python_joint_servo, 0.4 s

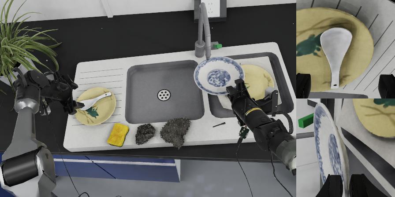R joints 21 95 -49 3 -12 89, 429 -134 146, 84 30 -46, -43 -17 -89, 5. L joints 21 110 -94 -18 66 -91, 428 396 143, 33 -17 -93, 86 47 22, 63. Camera 19 -8 855, 48 17 -86, 7 -98 -16
right.servo_j([0.365, 1.664, -0.863, 0.054, -0.217, 1.551])
right.gripper.move(0.005)
left.servo_j([0.365, 1.922, -1.643, -0.308, 1.150, -1.585])
left.gripper.move(0.063)

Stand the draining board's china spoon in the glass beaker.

right.servo_j([0.163, 1.675, -0.987, 0.030, 0.087, 1.566])
right.gripper.move(0.000)
left.servo_j([0.369, 1.934, -1.624, -0.290, 1.151, -1.598])
